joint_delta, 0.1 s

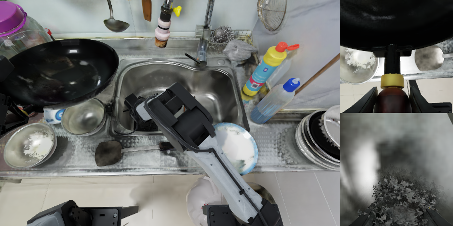R joints 42 154 98 -26 -1 41, 355 91 20, 9 11 -99, 2 -99 -11, 41. L joints 21 68 86 -90 5 25, 203 292 463, 33 3 -94, -7 -100 -5, 31. Camera 54 -16 754, 47 -1 -88, -2 -100 0

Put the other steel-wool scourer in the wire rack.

R500497495508500500459 L500500500500500500469
